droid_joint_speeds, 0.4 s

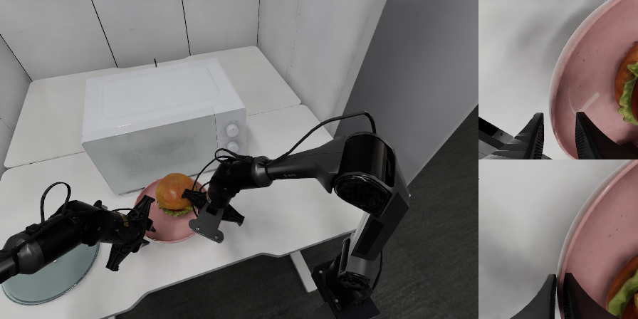R joints 47 98 -57 -1 36 -93, 244 -38 90, 20 23 -95, 60 74 30, 5. L joints -42 81 -44 0 37 -86, 224 115 130, 24 -24 -94, 69 -64 34, 24. Camera -103 -9 724, 62 -21 -76, -32 -95 0

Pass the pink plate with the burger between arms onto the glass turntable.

[0.00, 0.00, 0.00, 0.00, 0.00, 0.00, 1.00, -0.01, 0.13, 0.04, 0.00, -0.17, -0.01, 0.76]
